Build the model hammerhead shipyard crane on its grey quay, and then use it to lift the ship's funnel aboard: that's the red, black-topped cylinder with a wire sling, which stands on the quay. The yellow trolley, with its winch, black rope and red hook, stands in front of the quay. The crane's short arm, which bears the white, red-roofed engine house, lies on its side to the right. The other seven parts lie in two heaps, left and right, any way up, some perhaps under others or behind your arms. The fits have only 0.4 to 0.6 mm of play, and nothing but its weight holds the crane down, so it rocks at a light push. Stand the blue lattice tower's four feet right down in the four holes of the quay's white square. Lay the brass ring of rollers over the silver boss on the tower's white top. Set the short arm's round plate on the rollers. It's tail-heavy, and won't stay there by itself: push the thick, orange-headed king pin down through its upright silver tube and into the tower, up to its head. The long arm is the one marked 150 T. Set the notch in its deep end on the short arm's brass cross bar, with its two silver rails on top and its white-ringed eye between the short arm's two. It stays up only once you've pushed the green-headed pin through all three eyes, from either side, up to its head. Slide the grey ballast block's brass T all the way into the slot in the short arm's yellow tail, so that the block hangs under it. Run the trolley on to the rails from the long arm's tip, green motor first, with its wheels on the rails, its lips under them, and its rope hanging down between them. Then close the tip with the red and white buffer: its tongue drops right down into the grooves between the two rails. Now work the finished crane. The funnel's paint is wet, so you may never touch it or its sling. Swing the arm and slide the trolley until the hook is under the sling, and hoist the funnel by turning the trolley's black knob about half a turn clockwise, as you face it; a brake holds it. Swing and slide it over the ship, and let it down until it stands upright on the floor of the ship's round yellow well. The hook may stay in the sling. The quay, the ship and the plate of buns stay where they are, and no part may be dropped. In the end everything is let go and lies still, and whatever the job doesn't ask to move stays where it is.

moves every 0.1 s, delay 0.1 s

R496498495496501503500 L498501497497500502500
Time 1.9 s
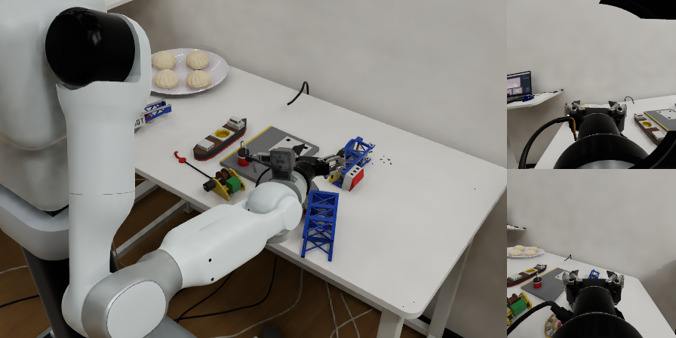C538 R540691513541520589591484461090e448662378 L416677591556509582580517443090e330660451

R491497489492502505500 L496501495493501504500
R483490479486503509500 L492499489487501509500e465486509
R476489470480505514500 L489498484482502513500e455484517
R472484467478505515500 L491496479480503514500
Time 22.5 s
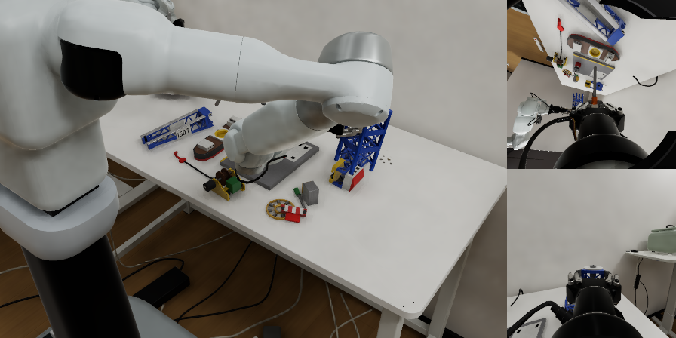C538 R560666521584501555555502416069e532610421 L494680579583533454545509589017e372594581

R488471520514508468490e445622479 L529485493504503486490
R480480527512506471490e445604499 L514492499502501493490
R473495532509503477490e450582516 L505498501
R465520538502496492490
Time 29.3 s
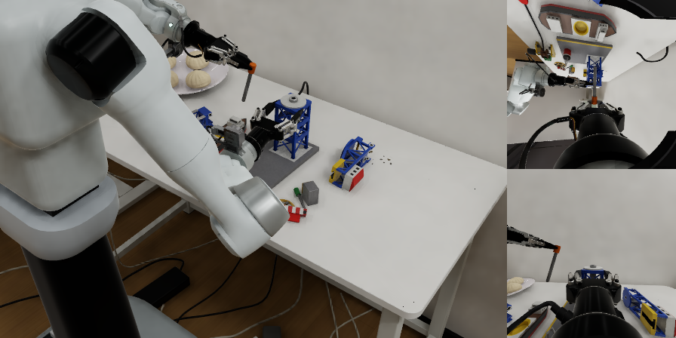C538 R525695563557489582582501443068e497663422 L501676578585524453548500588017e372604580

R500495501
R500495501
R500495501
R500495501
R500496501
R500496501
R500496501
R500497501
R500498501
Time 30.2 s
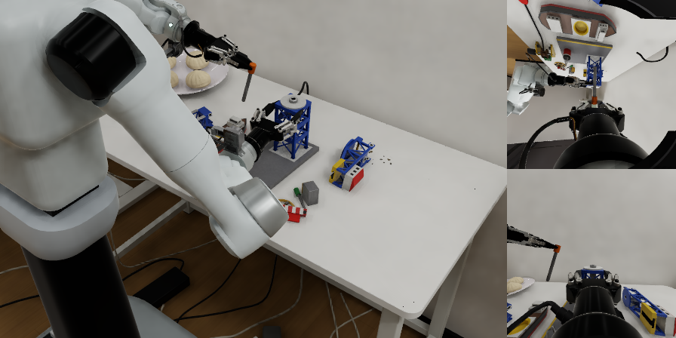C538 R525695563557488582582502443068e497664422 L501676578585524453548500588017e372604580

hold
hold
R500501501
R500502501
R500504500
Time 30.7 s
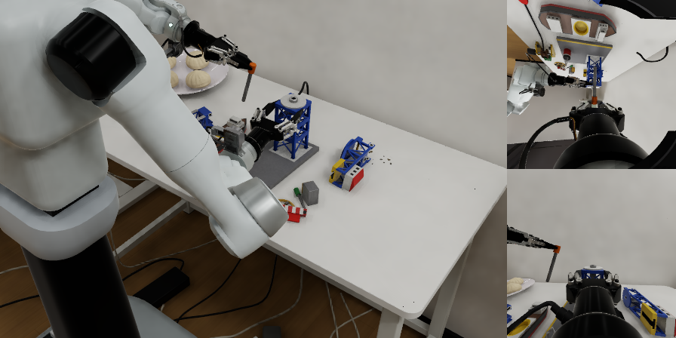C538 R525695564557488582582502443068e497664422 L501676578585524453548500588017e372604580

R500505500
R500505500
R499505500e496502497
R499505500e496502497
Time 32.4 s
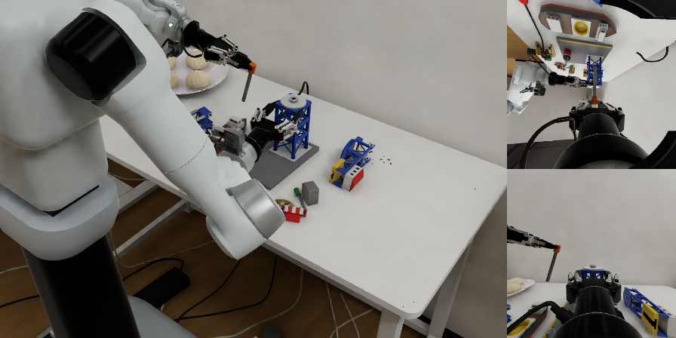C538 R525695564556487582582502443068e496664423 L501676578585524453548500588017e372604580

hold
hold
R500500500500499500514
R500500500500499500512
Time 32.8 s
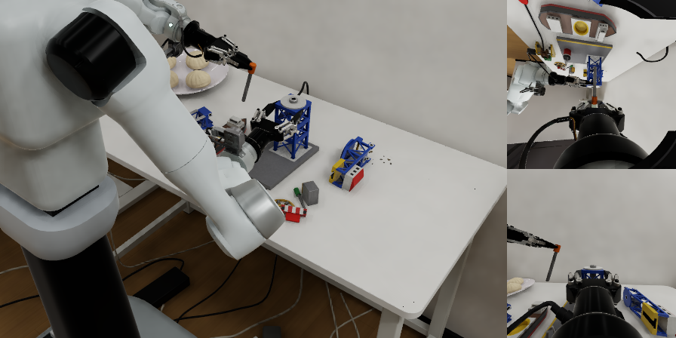C538 R524696564556488582583502444073e496664422 L501676578585524453548500588017e372604580

R500500499500500500510
R501496501
R500496502
R500496502
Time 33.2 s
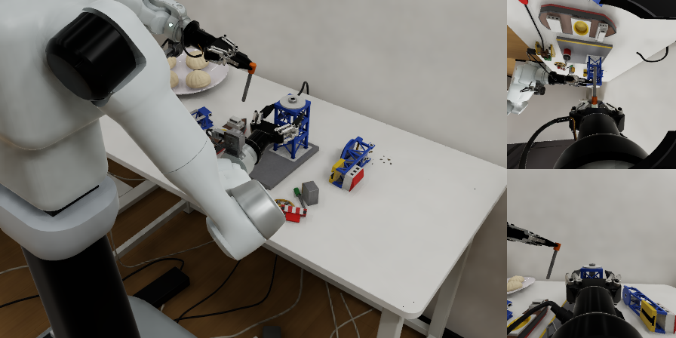C538 R524696563556488582583501444079e496664421 L501676578585524453548500588017e372604580

R500497501
R497498496
R494499491
R488505478498499500500
R483509468496499500500
R482516457490495499500e503488453
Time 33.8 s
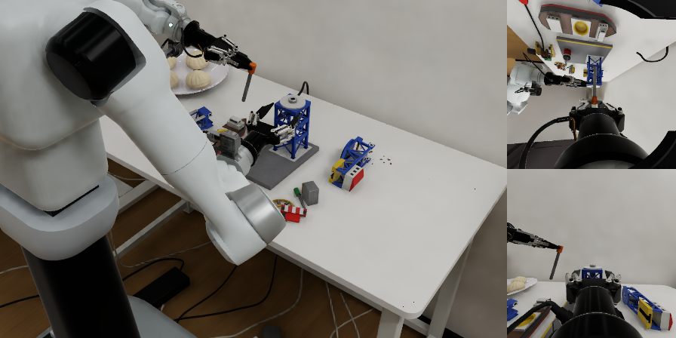C538 R519697555554490584584499446079e498661412 L501676578585524453548500588017e372604580

R483519451484492499500e511477444
R494522443477488498500
R497522443473484498500
R505519447472481497505
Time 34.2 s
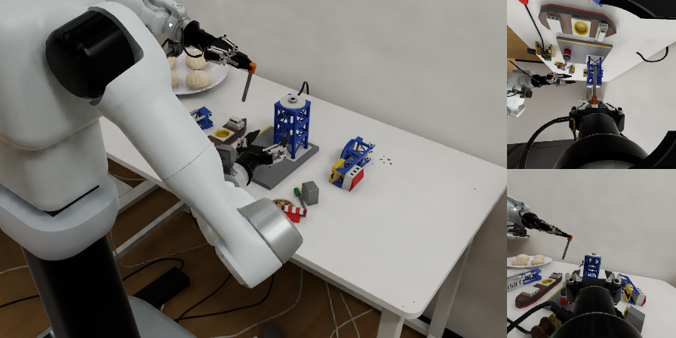C538 R514705538540514591591485462079e505648397 L501676578585524453548500588017e372604580

R508518452472479497505
R513515457473478498506
R516512462475478499500
R519512464476477500500
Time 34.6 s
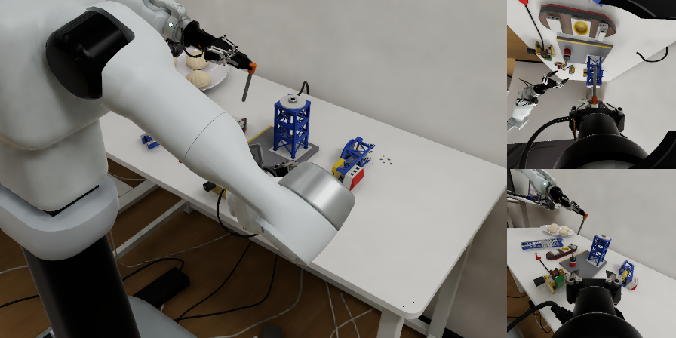C538 R513714521509550586598479502086e517624386 L501676578585524453548500588017e372604580

R520512464477476501500
R523514463479476501500
R523515463480476502500
R519512472486483502500
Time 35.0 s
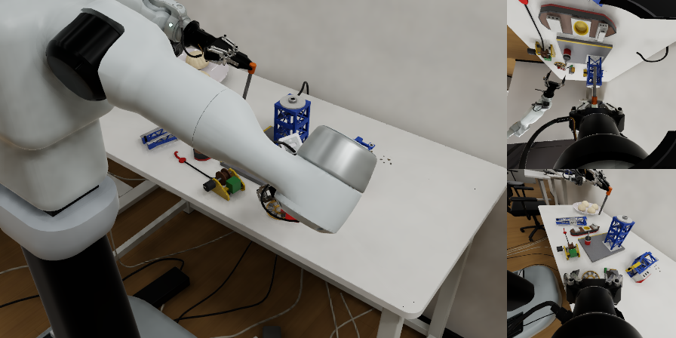C538 R518722503475576560588492547086e522613385 L501676578585524453548500588017e372604580

R515508483492490501500
R505505491496495501500
R503501499
Re498505499
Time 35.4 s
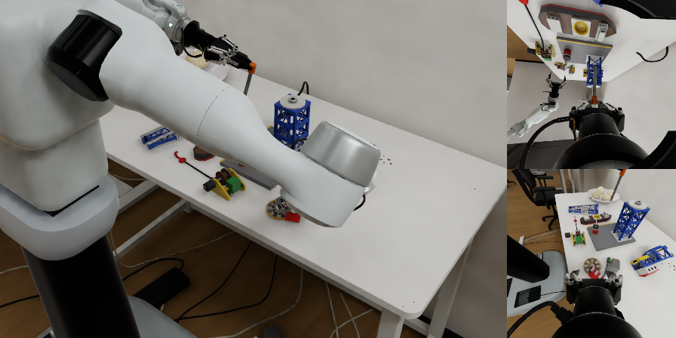C538 R520723500470579554585496553086e523614387 L501676578585524453548500588017e372604580

Re498505499
R499502499
R499503498
hold
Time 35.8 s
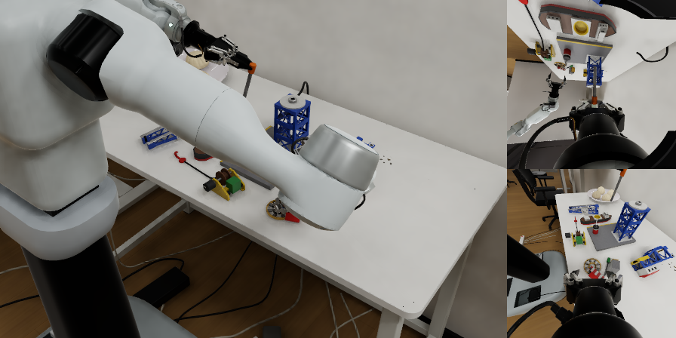C538 R520724500470579554585496553086e522614387 L501676578585524453548500588017e372604580

hold
hold
hold
hold
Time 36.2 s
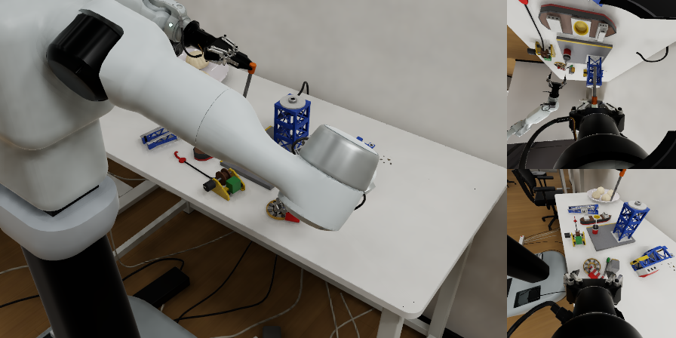C538 R520724500470579554585496553086e522616388 L501676578585524453548500588017e372604580

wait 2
R496508505499500501500
R493515511
R490517515498499501500
R490516515
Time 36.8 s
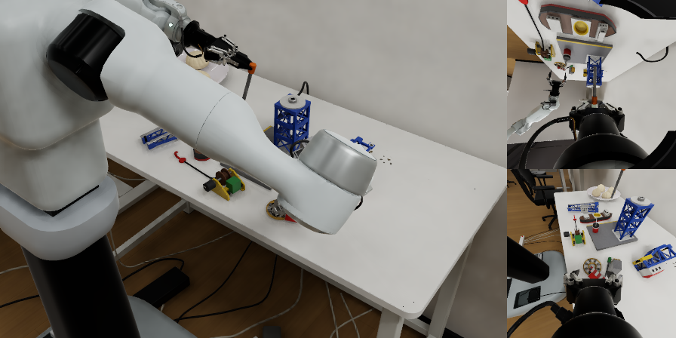C538 R518729502469580552585498553086e522619390 L501676578585524453548500588017e372604580

R492512514499500502500
R494511511
R497507508
R497505505
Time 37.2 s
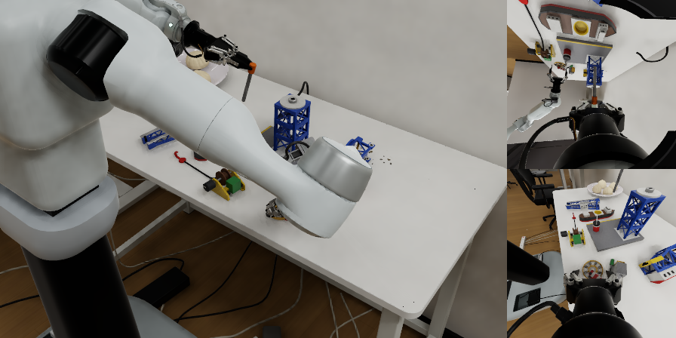C538 R516733506468579551585500553086e522624394 L501676578585524453548500588017e372604580

R499502503500500500460
R500501501500500500460
R501500501500500500460
R500500500500500500460
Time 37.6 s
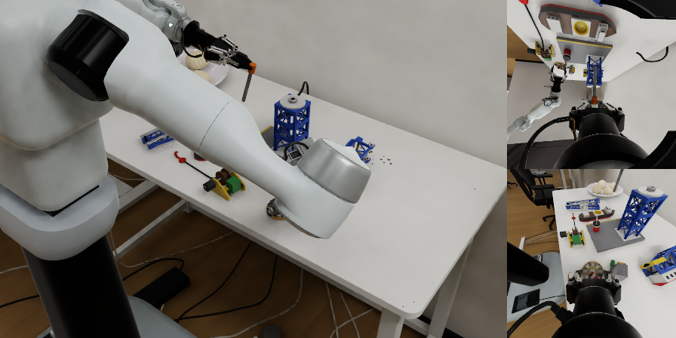C538 R516733507468579552585500553069e522625395 L501676578585524453548500588017e372604580

R500500500500500500460
R500500500500500500460
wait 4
R496500503
R492500506
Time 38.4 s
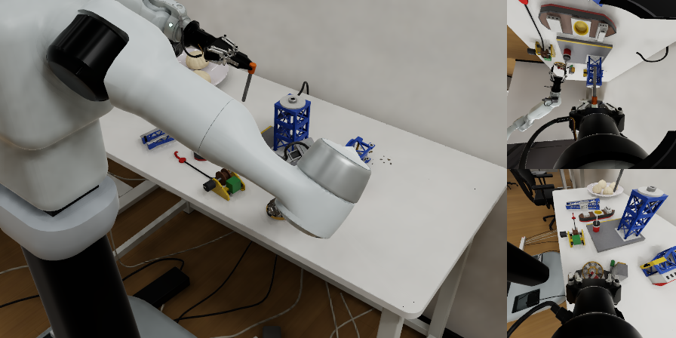C538 R516733507468579552585500553069e522625395 L501676578585524453548500588017e372604580

R484490513
R479481518
R483464527
R492453532502498499490
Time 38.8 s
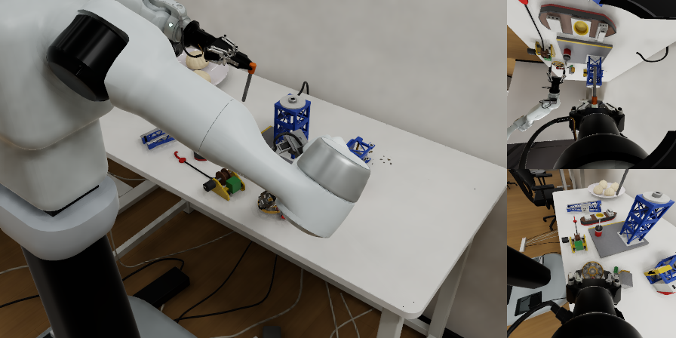C538 R509726514468580550585501553069e523625397 L501676578585524453548500588017e372604580

R502445539503498499490
R507444542502498499490
R511445547502498499490
R512446550503498498490
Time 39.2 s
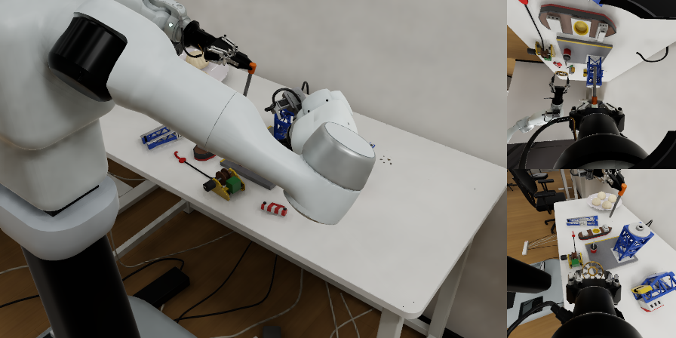C538 R510709526467581549583501555069e526624404 L501676578585524453548500588017e372604580

R516450552503498499490
R518452553503498500490
R521459557
R520464558502498500490
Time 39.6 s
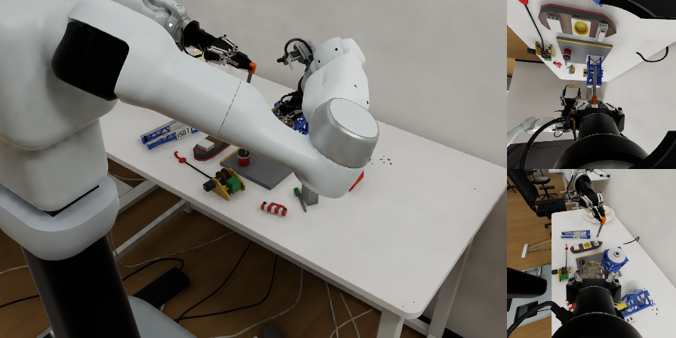C538 R518692545466580550582499557069e529624419 L501676578585524453548500588017e372604580

R517477553
R516486550
R509499534
R503506522
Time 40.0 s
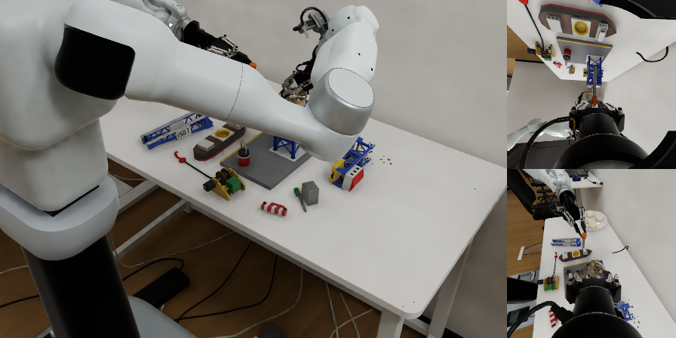C538 R524688563466579550582499558069e530624436 L501676578585524453548500588017e372604580

R500507510
R500504504
hold
hold
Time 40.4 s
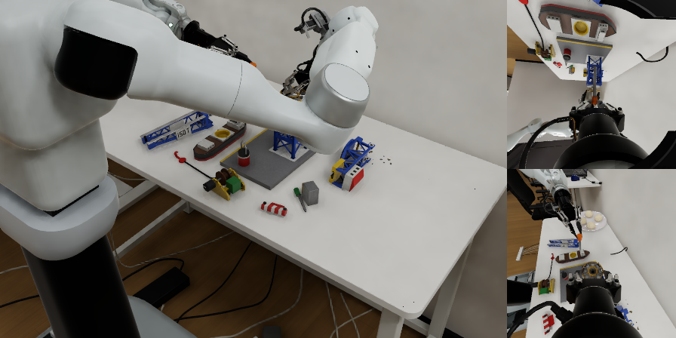C538 R524690564465579550581499558069e529625440 L501676578585524453548500588017e372604580

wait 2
R499503501
R499506502
R499508501
R500507500
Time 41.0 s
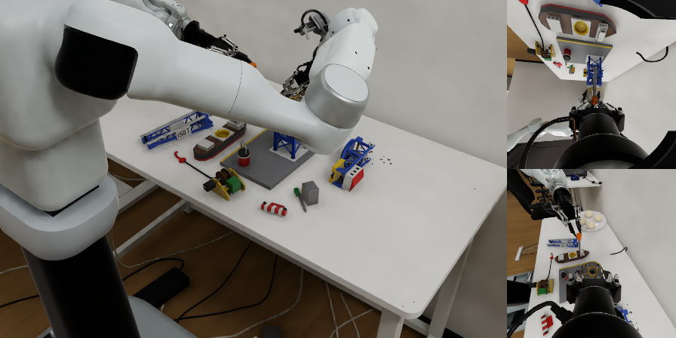C538 R524691565465579550581499558069e529625440 L501676578585524453548500588017e372604580

R500506500
R500505500
R499504500
R499503499
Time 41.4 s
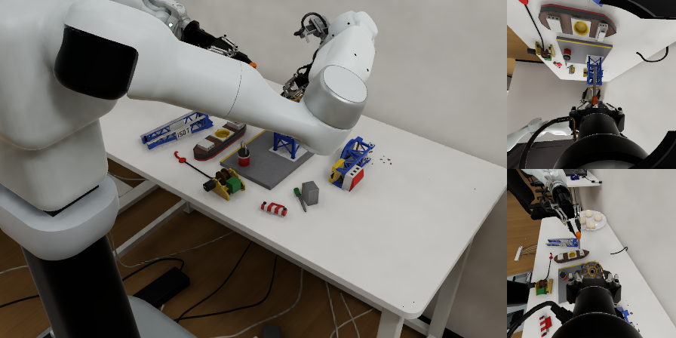C538 R524692565465579550581499558069e528626441 L501676578585524453548500588017e372604580

R500502499
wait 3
R500502500
R500504500
R500504500
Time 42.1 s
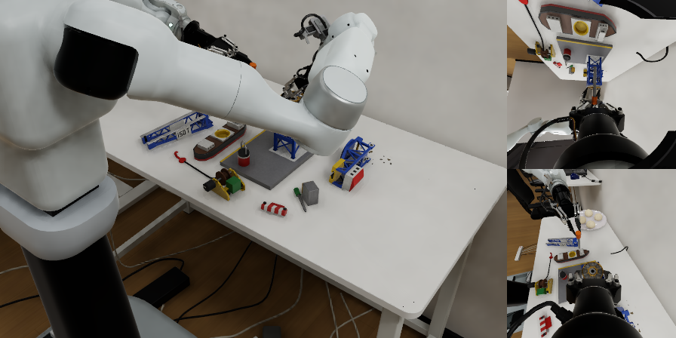C538 R524693565465579550581499558069e528626441 L501676578585524453548500588017e372604580

R500502500
hold
hold
R500501500499500500515
R500501500499500500515
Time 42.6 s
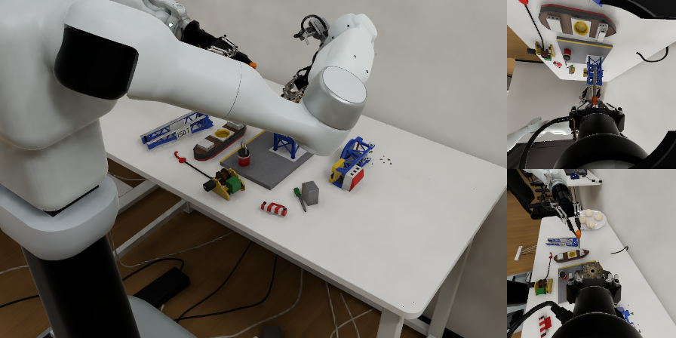C538 R524694565465579550581499558074e528626441 L501676578585524453548500588017e372604580

R500501500500500500513
hold
hold
hold
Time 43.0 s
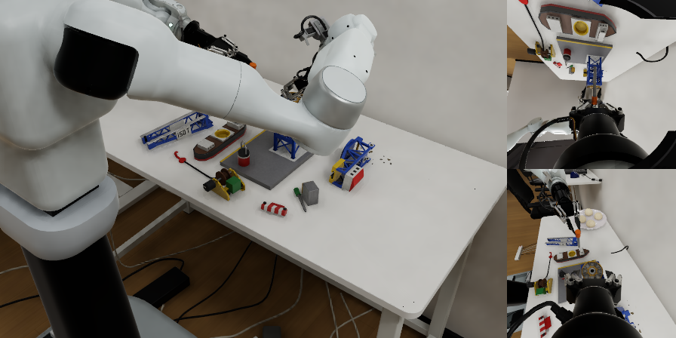C538 R524694565465579550581499558082e528626440 L501676578585524453548500588017e372604580

hold
R501495497
R503492494
R511486487501503499500
R516480481502506499500
R523486473505513498500
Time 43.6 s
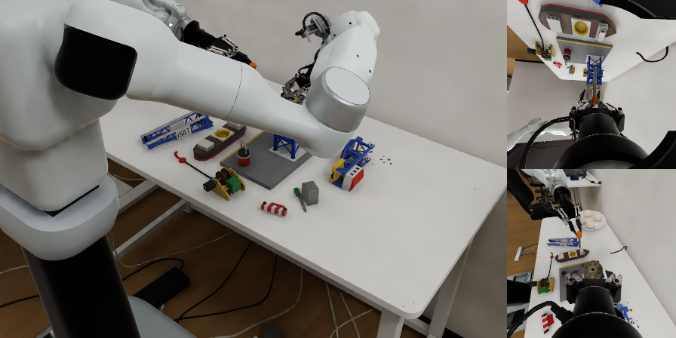C538 R527688562467579552583498556082e529626433 L501676578585524453548500588017e372604580

R526495467507520496500
R525511459509526497500
R523519459511530499500
R520533457508533503500e478510438
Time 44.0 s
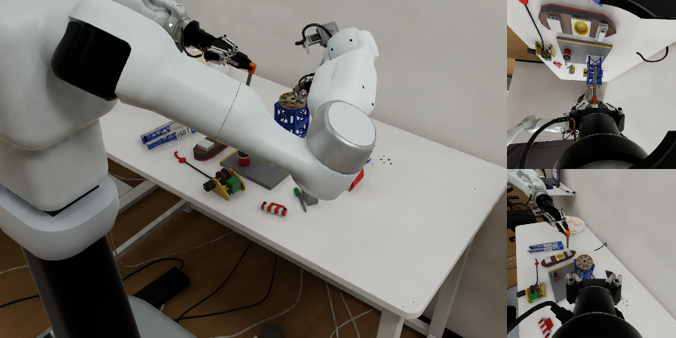C538 R539687551494569572597487520082e525629411 L501676578585524453548500588017e372604580

R516538459507534507500e478511452
R516544461503534510500
R516548462500535514500
R515549465497531516500
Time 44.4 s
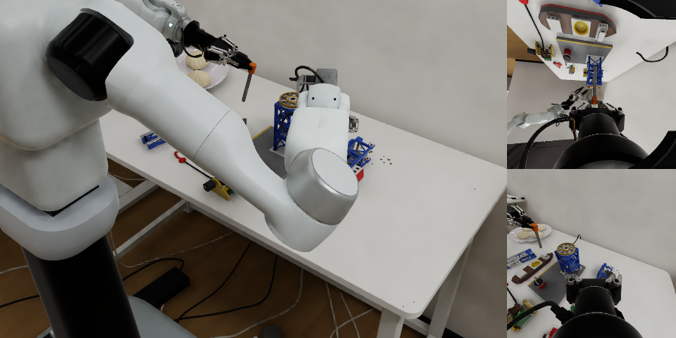C538 R550704535526566570593502463082e517636396 L501676578585524453548500588017e372604580

R514550467494527517500e487518501
R515537474494519511500e497506504
R511523483496510506500
R506509493498504503500
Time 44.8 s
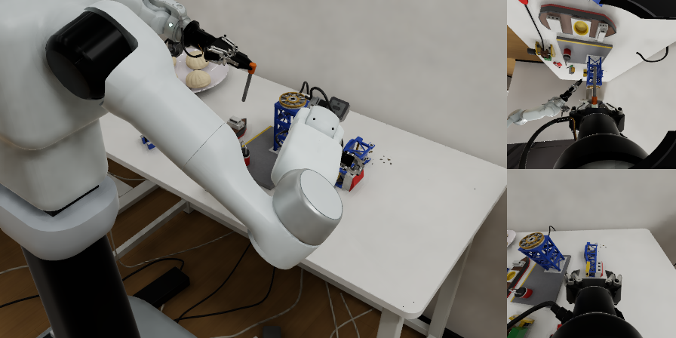C538 R554717525531575559581512442082e513640395 L501676578585524453548500588017e372604580

R503503498
hold
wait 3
R504508506
R507515512
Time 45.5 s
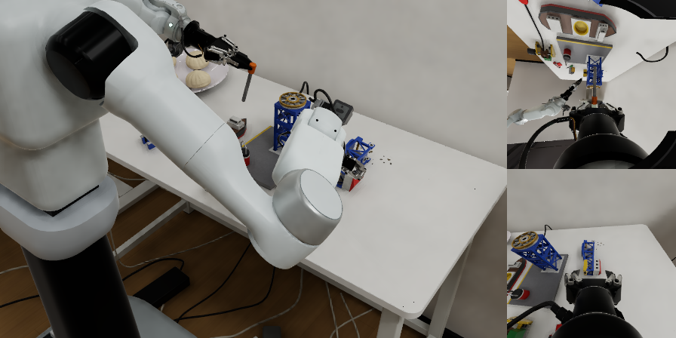C538 R556719526531575558580512442082e513642398 L501676578585524453548500588017e372604580

R507519515
R506519517500501500500e505505521
R506517516e507502520
R506515514
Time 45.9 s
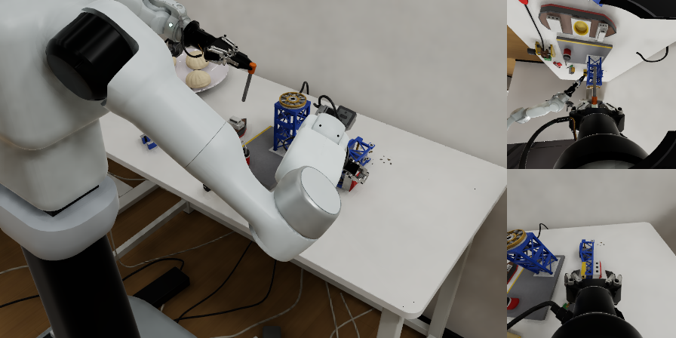C538 R559727532532576557580512441082e514644404 L501676578585524453548500588017e372604580

R506511512
R504510510
R502507508
R501505505500500501500e506495507
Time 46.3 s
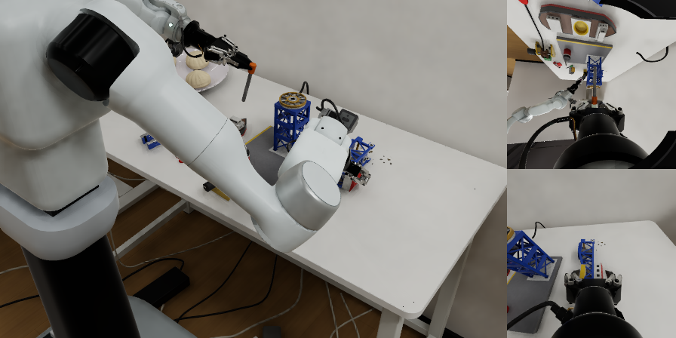C538 R560730535531576557579512441082e515645409 L501676578585524453548500588017e372604580

R500503503500500501460e506493504
R503500500500500499460
R502499499500500499460
R501500499500500500460
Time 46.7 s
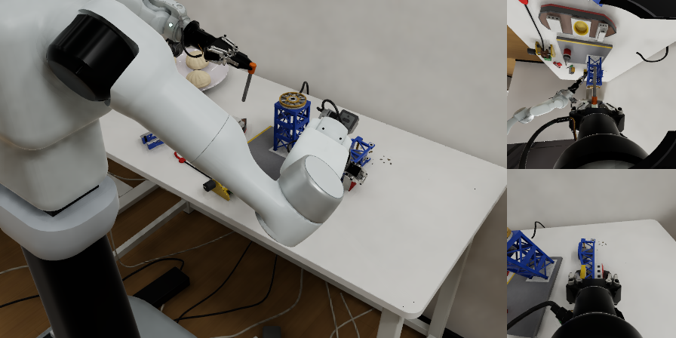C538 R560731536531576557579512441066e516644410 L501676578585524453548500588017e372604580

R501500500500500500460
R500500500500500500460
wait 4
R500495500
R500490500
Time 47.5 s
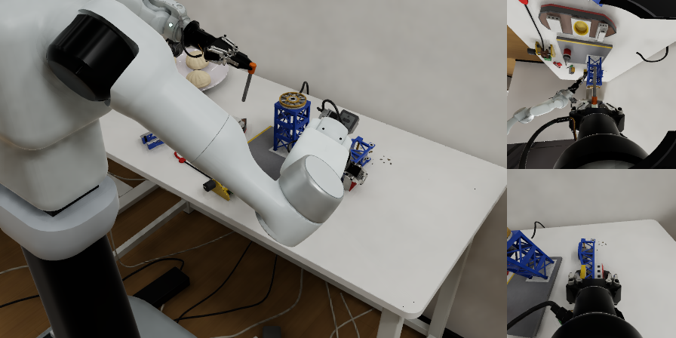C538 R560731535531576557579512440066e516643409 L501676578585524453548500588017e372604580

R500475502502496496490
R500462504504492492490
R500455505506485486490
R499454504506479481490e513468477
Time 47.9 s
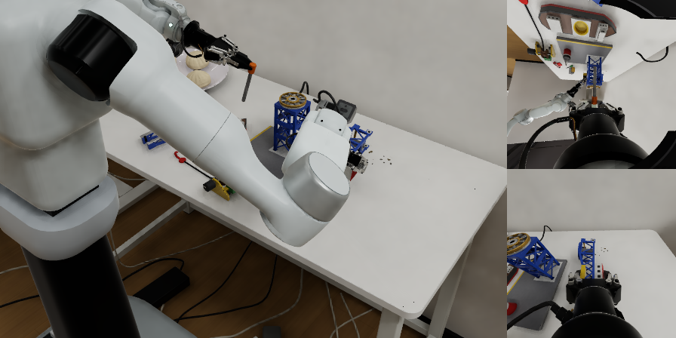C538 R559718538531569565587506451066e518638405 L501676578585524453548500588017e372604580

R498457502506476476490e512467478
R499456503507475472490
R497463503507476471490
R496467504507476470490
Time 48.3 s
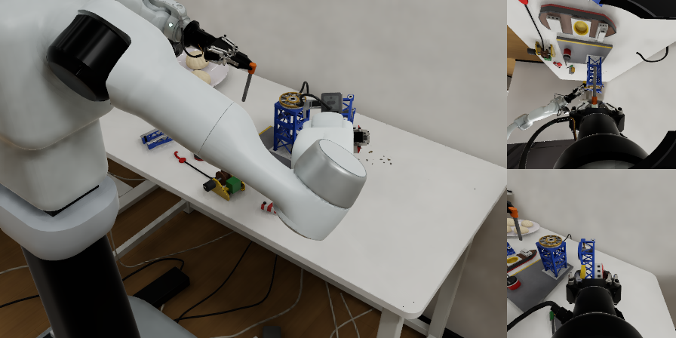C538 R557699541527547584594468488066e522627397 L501676578585524453548500588017e372604580

R496469505506477469490
R497470505507479469490
R496470507508479469490
R495472508508479468490
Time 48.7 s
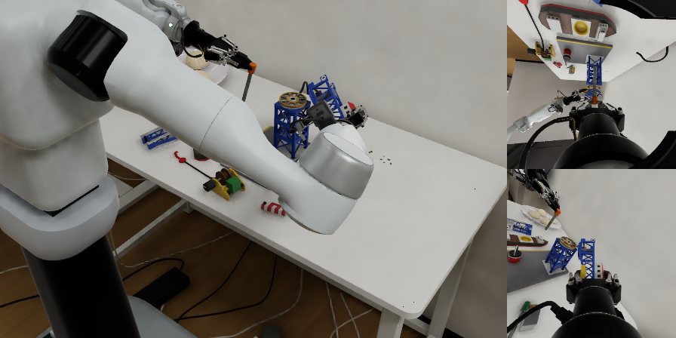C538 R554687544514527595570429510066e523623396 L501676578585524453548500588017e372604580

R494471512509480468490
R492470516510481468490
R486473523512482470490e499517518
R482476528513482470490e499523525
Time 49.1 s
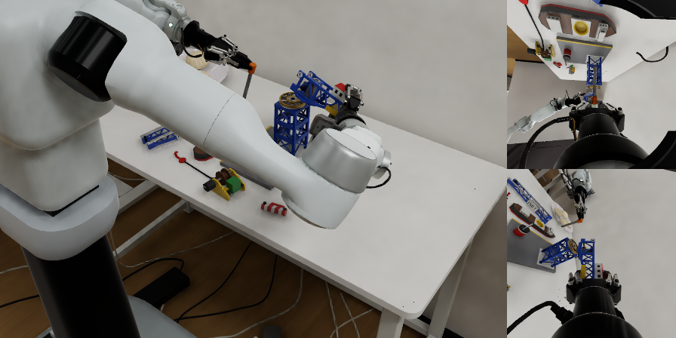C538 R549676550494511599525404512066e524626401 L501676578585524453548500588017e372604580

R481486529513486476490
R482495527511489481490
R487503520507493488490
R491508515505496494490
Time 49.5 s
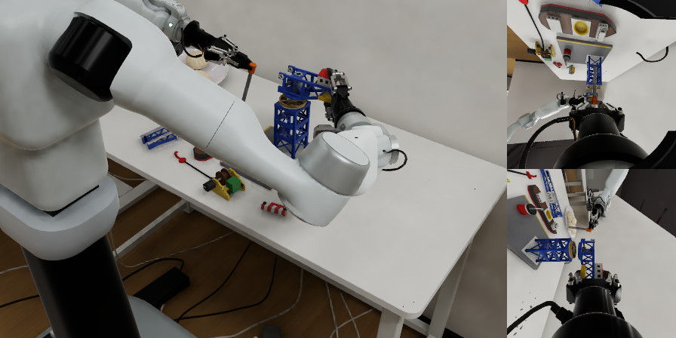C538 R543675558482502598501400502066e523633409 L501676578585524453548500588017e372604580

R496507508503498498490
R498504504
R499499502
R500498501
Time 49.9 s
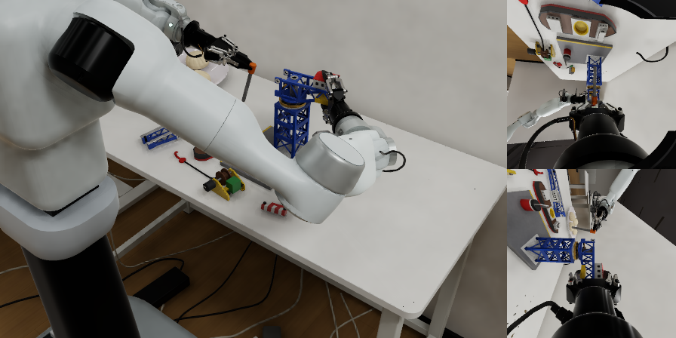C538 R542677559480500598499400500066e523635413 L501676578585524453548500588017e372604580

R499498501
R499498501
R499498501
R500498501
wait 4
R500503500
R499506500
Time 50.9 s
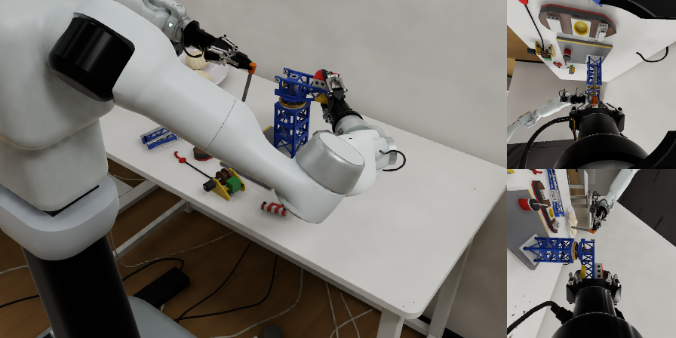C538 R542677560480500598499400499066e523636413 L501676578585524453548500588017e372604580

R499508500
R499509500
R499508500
R498505499
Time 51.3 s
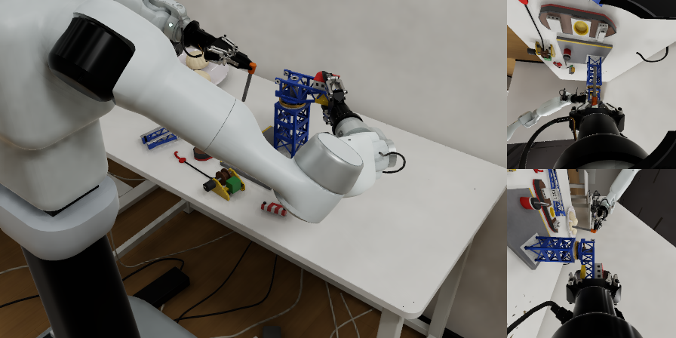C538 R542678560480499598499400499066e522636414 L501676578585524453548500588017e372604580

R498503499
R498503499
R499503499
R499503499
R499502499
hold
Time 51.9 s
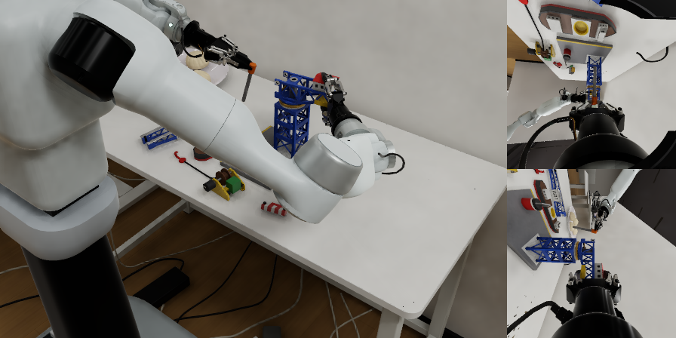C538 R541679560480499598499400499066e522637414 L501676578585524453548500588017e372604580

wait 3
L505494498
L509487495499500499490
L517469490498501495490
L524457486497501492490
L528450484496501491490e503501500
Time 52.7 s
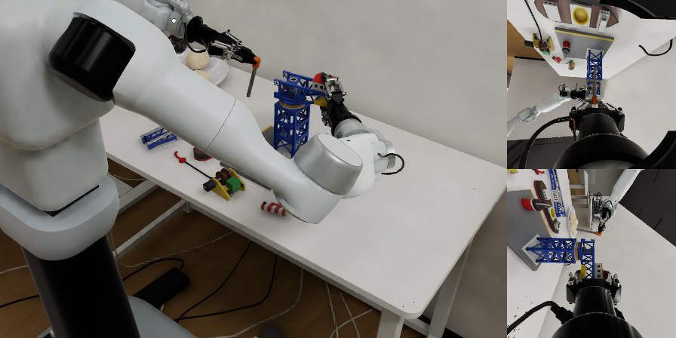C538 R542679560480499598499400499066e522637414 L506667575586519452549500587017e373603580

L529450483495501491490e504504499
L530454482495501491490
L531460481496501491490
L528472482497501493490
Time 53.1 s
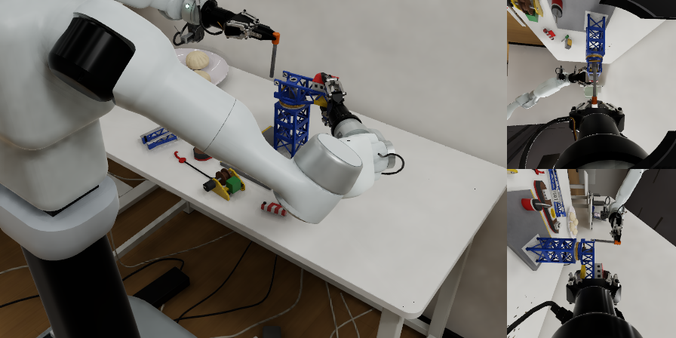C538 R542679560480499598499400499066e522637414 L518649568587505450550500587017e376604580

L525483486497500494490
L517497493498500497490e511514496
L510506496
L504505500
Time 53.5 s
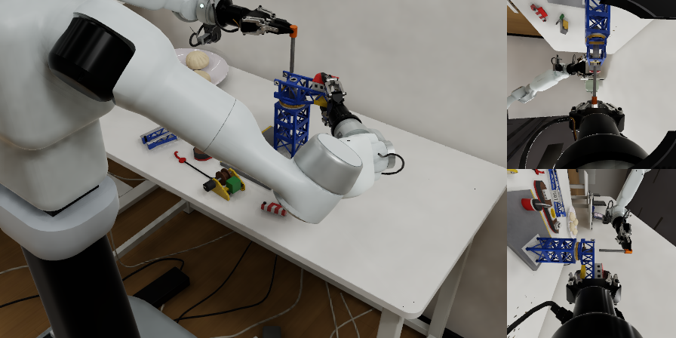C538 R542679560480499598499400499066e522637414 L525646564587500450550500587017e382607579

L502503499
hold
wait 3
L501503500500500499490
L501507501
